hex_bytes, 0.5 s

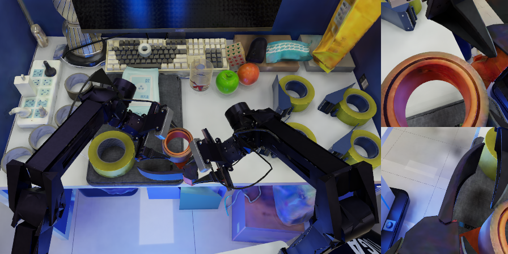R 52 734 302, -76 59 -26, -37 -6 93, 44. L -12 736 391, 83 53 -14, -24 11 -97, 87. Camera 858, 5 86 51, 100 -6 0

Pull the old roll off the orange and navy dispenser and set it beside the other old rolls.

8018007FF8008007FAFFF7DA807921800800800000
